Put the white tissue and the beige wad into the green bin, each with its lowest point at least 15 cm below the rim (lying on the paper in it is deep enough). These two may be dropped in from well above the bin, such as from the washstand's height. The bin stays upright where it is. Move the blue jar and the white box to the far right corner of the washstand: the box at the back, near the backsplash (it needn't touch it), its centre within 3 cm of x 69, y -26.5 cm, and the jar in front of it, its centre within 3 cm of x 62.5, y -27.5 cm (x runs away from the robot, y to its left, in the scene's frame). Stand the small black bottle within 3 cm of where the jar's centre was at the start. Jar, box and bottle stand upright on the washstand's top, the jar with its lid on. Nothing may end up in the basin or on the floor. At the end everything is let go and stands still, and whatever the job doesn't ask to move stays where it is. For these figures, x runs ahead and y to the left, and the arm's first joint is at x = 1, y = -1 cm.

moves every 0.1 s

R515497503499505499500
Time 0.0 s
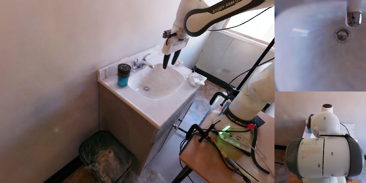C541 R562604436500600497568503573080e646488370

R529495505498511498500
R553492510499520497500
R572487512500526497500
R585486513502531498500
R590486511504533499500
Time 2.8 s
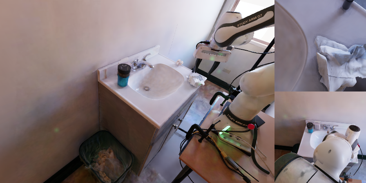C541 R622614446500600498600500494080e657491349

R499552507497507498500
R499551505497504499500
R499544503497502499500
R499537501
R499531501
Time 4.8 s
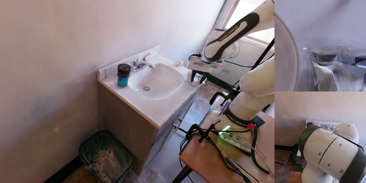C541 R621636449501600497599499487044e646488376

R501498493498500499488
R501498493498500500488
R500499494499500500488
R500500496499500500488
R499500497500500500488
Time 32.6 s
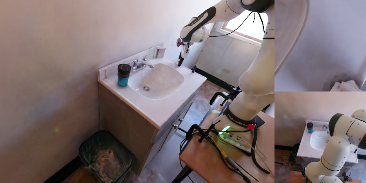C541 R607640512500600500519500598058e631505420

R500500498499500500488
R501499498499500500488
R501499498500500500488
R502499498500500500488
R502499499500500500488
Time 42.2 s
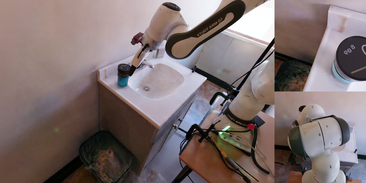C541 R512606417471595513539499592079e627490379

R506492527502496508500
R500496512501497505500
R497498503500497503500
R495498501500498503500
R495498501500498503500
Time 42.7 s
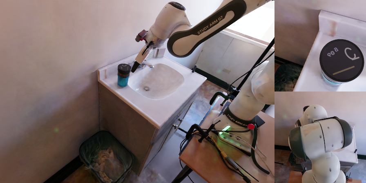C541 R514605422467594513537500593079e630490379

R495498501500498503500
R496499501
R497500500
hold
hold
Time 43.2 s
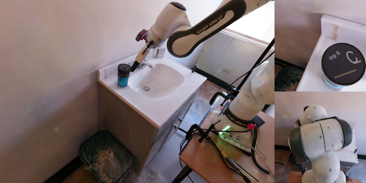C541 R513604422465593513536500593079e630490379

hold
hold
R494512503
R488523505
R486537506
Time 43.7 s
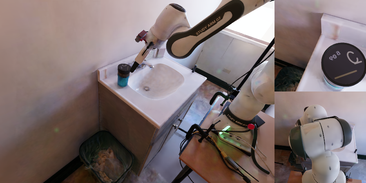C541 R512607422465593513535501594079e627490380

R484547506
R482550507
R480550508
R478540509
R476531509
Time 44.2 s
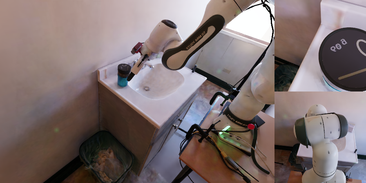C541 R509623424465593512534501594079e616495388

R473522509
R471516508
R471514509
R472514509
R478512507
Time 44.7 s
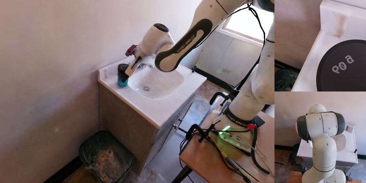C541 R502628426464593512534501594079e609500392

R484509505
R489506503
R492504502
R493503501
R494503501
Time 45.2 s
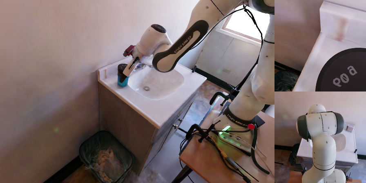C541 R500629427464593512534501594079e607501393

R495503500
R497503501
R499502501500502499491
R501501501500501499491
R502500500500501499482
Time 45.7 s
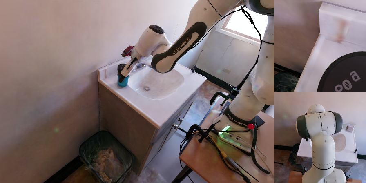C541 R498630427465593513536501593071e605502393

R502500499500500499482
R502500499500500499491
R502500499500500499491
R502500499500500499491
R502500499
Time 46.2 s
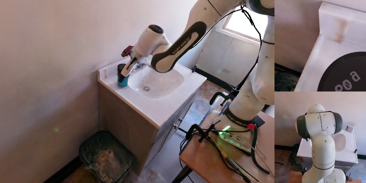C541 R498630427465593513536500593071e605502393

R502500499
R502500499
R502500499
R502500499
R502500499
R502500499
R502500499
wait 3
R501486500
R501472500
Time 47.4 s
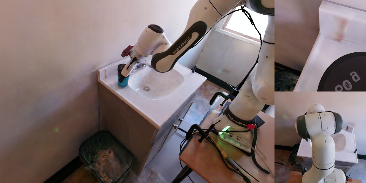C541 R499629427467593513536500593071e607501392

R506450506500501501490
R508430512500503502490
R524426529500505502490
R539431543501506502490
R553447554502507503490
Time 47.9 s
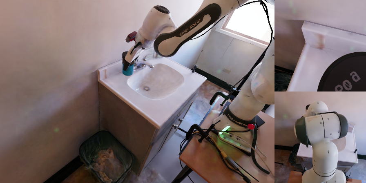C541 R504612433470594515543500590071e617495388

R560461559502508503490
R563473560502508503490
R562479561502508503490
R560482561503509503490
R559484562503509503490
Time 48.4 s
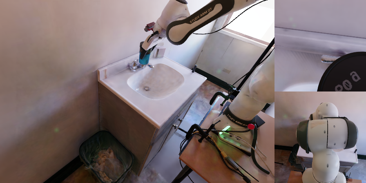C541 R527604457472594520555498583071e629491385

R557487563503509503490
R556489565503509503490
R555492567504509503490
R553494569504508504490
R551499570504508504490
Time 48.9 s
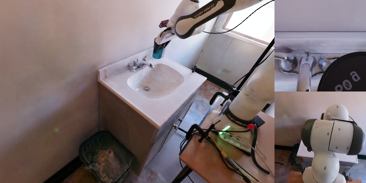C541 R553604482477594525568497573071e633490388

R548503574504508504490
R542509576504507503490
R538513579505507503490
R528516572505505503490
R521517566505504503490
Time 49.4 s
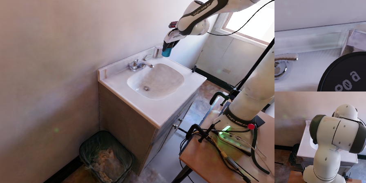C541 R571609501480594527576498565071e632492396

R513518556505502502490
R509517549505501502490
R505518542505500502490
R503520537505500503490
R500523532506499503490
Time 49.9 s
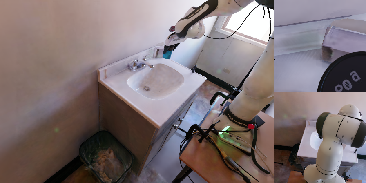C541 R577619512481595527578498562071e627498406

R497527528506499503490
R495523525506499503490
R495518524506499503490
R496512523506499503490
R497507523506499503490
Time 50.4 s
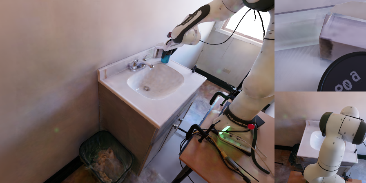C541 R576629514481594527578498562071e624502412

R498502522506499502490
R499502520505499502490
R499502518505499502490
R499502518505499502490
R500502518504499502490
R500502517504499502490
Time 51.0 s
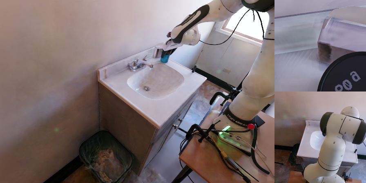C541 R576629516480594528578498562071e624503413

R500502515504499501490
R500501511503499501490
R499501507502499500514
R500501504501499500509
R500501502501499500507
